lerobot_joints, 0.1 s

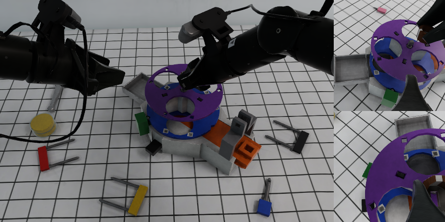R joints 28 110 -90 28 37 -30, 434 11 178, 40 58 -71, 70 -69 -16, 32. L joints 0 88 -69 -57 56 74, 379 144 249, 43 -72 -55, -79 -60 16, 43. Camera 17 48 581, 64 1 -77, -1 -100 -2
{"right_j1.pos": 28.0, "right_j2.pos": 109.7, "right_j3.pos": -90.3, "right_j4.pos": 27.7, "right_j5.pos": 37.0, "right_j6.pos": -30.0, "right_grip.pos": 32, "left_j1.pos": -0.4, "left_j2.pos": 88.0, "left_j3.pos": -69.3, "left_j4.pos": -56.7, "left_j5.pos": 56.5, "left_j6.pos": 74.0, "left_grip.pos": 43}

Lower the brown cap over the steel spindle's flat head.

{"right_j1.pos": 29.4, "right_j2.pos": 111.4, "right_j3.pos": -91.9, "right_j4.pos": 22.2, "right_j5.pos": 33.3, "right_j6.pos": -31.1, "right_grip.pos": 0, "left_j1.pos": -0.4, "left_j2.pos": 88.0, "left_j3.pos": -69.3, "left_j4.pos": -56.7, "left_j5.pos": 56.5, "left_j6.pos": 74.0, "left_grip.pos": 44}
